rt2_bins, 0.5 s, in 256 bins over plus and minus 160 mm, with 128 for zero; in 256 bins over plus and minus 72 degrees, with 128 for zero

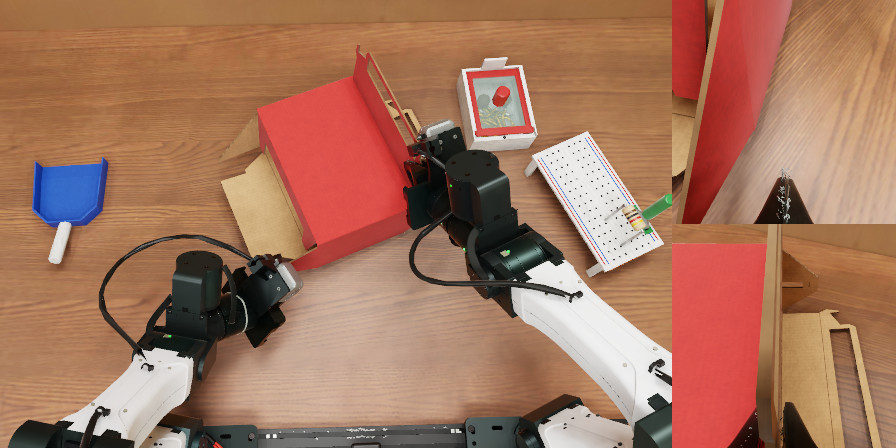R 371 -83 175, 76 34 -55, 38 -92 -5, 3. L 225 98 59, 40 -70 -59, -86 -51 3, 0. Camera 29 36 910, 33 -1 -94, -3 -100 0

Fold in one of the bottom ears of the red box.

0 128 128 128 128 128 128 255 165 129 131 128 127 128 255
